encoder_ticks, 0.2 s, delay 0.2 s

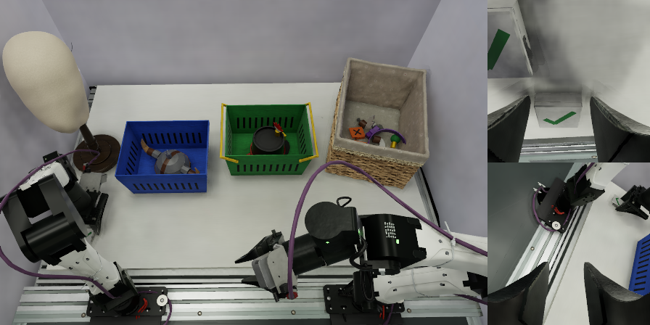R joints 83 53 64 -32 -18 -31, -4 4 319, -22 91 -35, 85 35 39, 34. L joints 31 98 56 -48 1 38, 201 454 14, -1 0 -100, -12 -99 0, 58. Camera -162 3 941, 53 0 -85, -1 -100 0
2997,2649,2771,1679,1839,1690,34,2399,3165,2684,1498,2055,2479,58

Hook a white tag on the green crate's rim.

2997,2649,2771,1679,1839,1690,34,2399,3159,2683,1498,2053,2485,53
